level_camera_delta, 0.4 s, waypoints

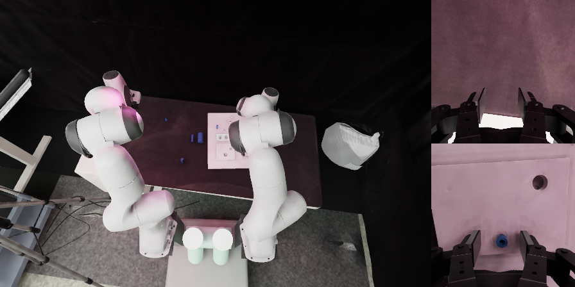R 281 1166 728, -1 100 0, -100 -1 5, 42. L -457 1088 746, 0 100 0, 2 0 -100, 36. Camera 1209, 2 88 47, 100 -2 0

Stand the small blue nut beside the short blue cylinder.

R500497500500502499499 L500500500500500500501
